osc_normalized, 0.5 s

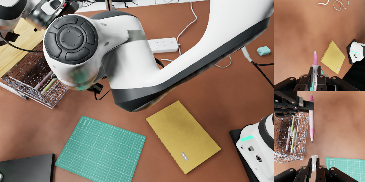R 207 93 253, 42 24 -87, -40 -82 -42, 12. L 345 55 236, -29 -63 -72, -30 -66 70, 12. Camera -133 -55 716, 53 -5 -85, -13 -99 -3

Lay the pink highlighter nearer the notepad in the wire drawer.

[0.077, -0.039, 0.001, -0.004, 0.006, 0.006, 1.00, -0.001, 0.002, 0.001, -0.004, -0.006, 0.000, 1.00]
